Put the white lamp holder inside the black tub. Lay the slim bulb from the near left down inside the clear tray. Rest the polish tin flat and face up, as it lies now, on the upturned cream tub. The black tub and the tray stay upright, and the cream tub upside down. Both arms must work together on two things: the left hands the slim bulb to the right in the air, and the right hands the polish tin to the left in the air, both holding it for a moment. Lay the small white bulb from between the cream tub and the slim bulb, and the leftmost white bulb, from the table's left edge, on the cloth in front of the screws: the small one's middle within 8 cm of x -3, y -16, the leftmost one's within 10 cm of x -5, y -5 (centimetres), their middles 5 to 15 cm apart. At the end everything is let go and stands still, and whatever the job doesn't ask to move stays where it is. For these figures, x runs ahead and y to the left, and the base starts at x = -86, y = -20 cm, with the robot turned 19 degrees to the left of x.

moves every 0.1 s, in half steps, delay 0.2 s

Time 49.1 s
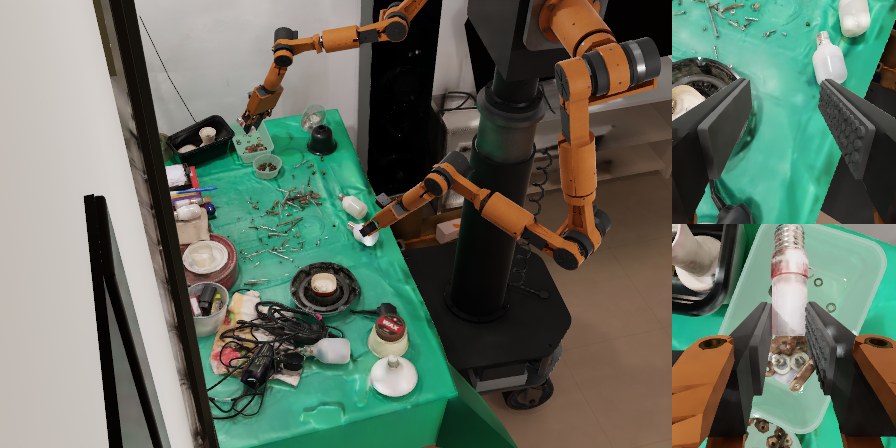C545 R434889739465590525575510565021e537793727 L519865612463582543576500565045e618806539 E500545

R498546502
R498532502
R498520502
R498514502
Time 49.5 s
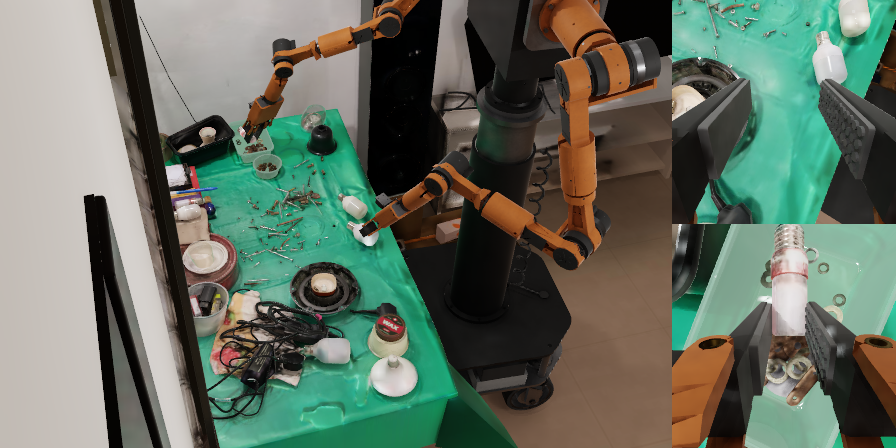C545 R434898740466590525575510566021e532791729 L519865612463582543576500565045e618806539 E500545

R500512502
R500508500500500500514
R500504500500500500513
R500502500500500500510
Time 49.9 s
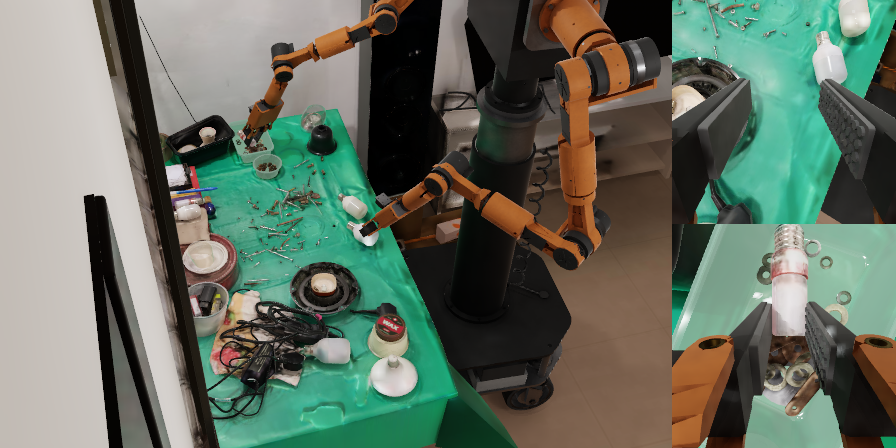C545 R433900740465590526575510566023e530789730 L519865612463582543576500565045e618806539 E500545

hold
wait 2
R507484495
R514466490
R525456488500500500527
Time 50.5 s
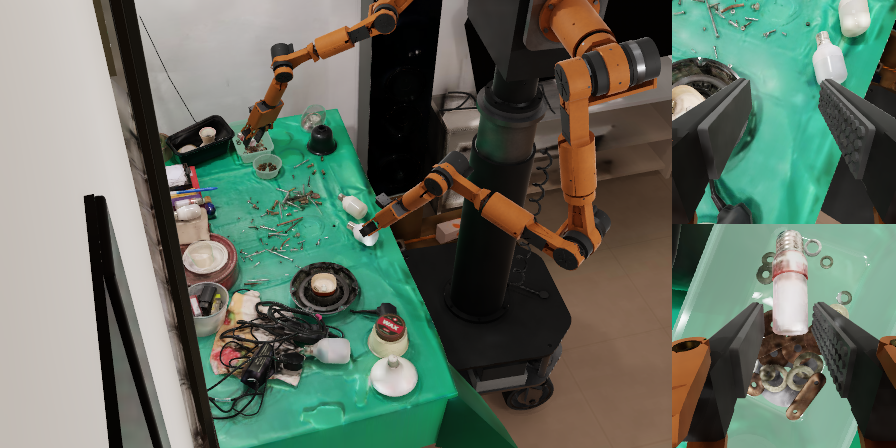C545 R433898741464590527574510566032e532790729 L519865612463582543576500565045e618806539 E500545

R530448483498500500527
R548438483498500500517
R560430483
R565434482
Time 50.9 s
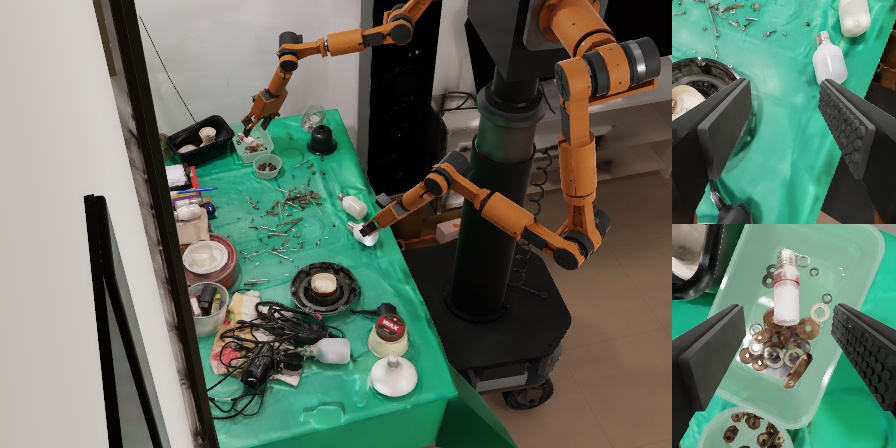C545 R439886738464590526574511566058e544796725 L519865612463582543576500565045e618806539 E500545

R562434484
R545452488
R530470492
R515486497
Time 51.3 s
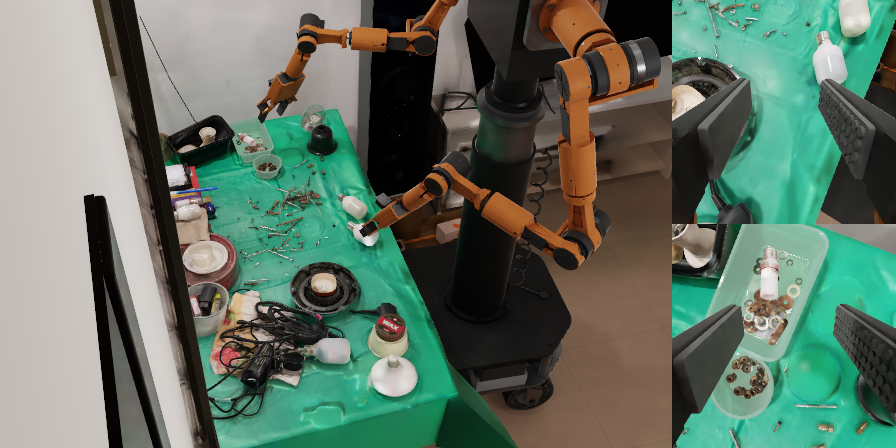C545 R451872735464590526575511566058e557801722 L519865612463582543576500565045e618806539 E500545

R504498499
hold
hold
hold
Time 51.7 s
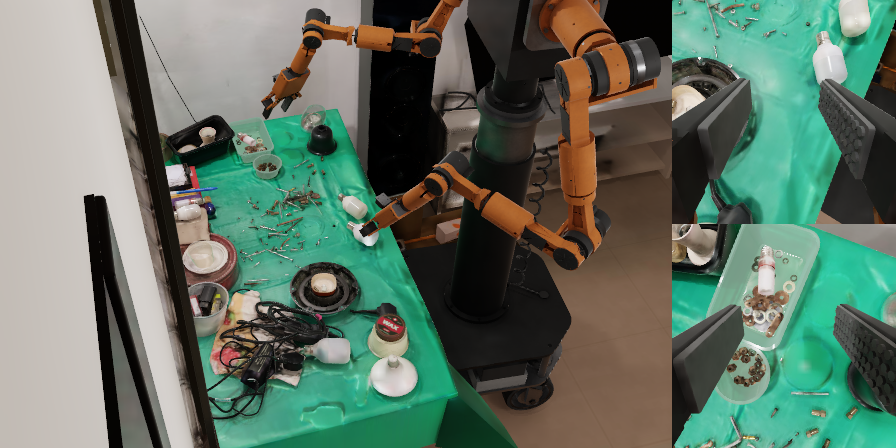C545 R453870735464590526575511566058e559801721 L519865612463582543576500565045e618806539 E500545

hold
hold
hold
hold
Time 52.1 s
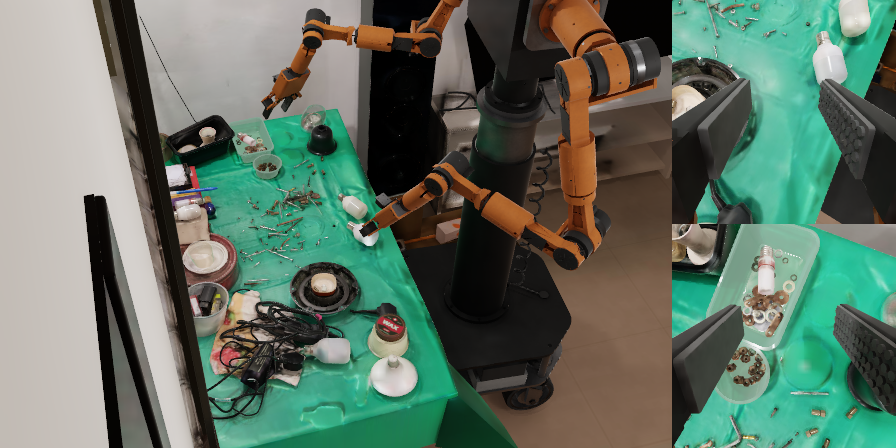C545 R453870735464590526575511566058e559801721 L519865612463582543576500565045e618806539 E500545

hold
hold
hold
hold
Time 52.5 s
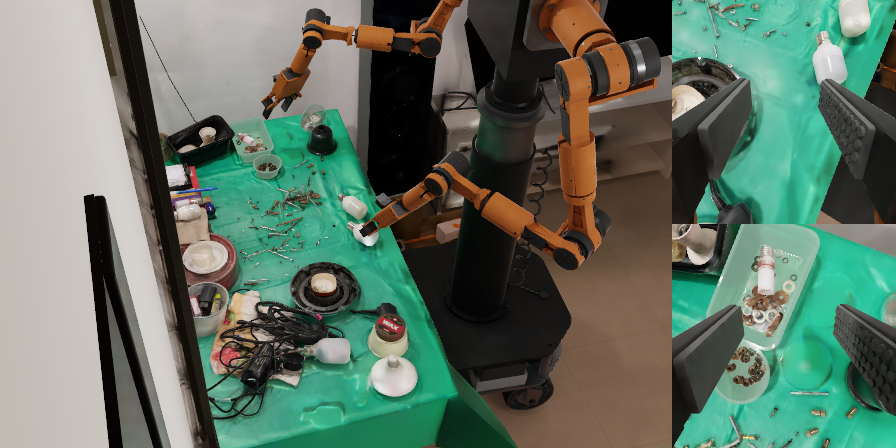C545 R453870735464590526575511566058e559801721 L519865612463582543576500565045e618806539 E500545

hold
hold
hold
hold
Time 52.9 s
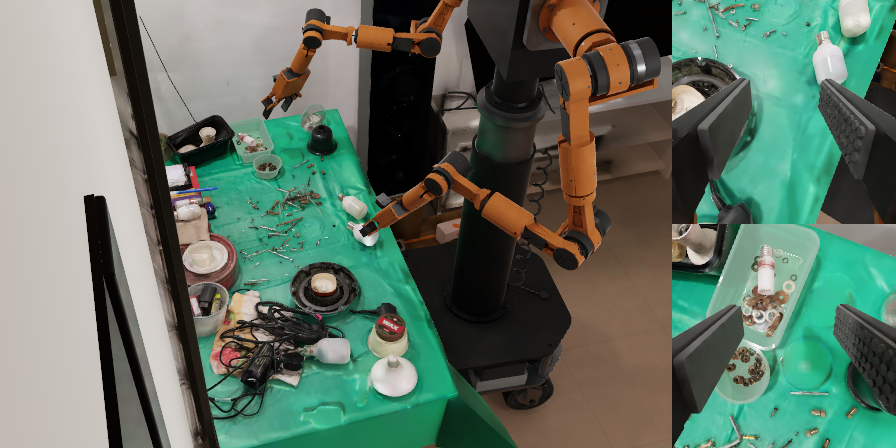C545 R453870735464590526575511566058e559801721 L519865612463582543576500565045e618806539 E500545

done
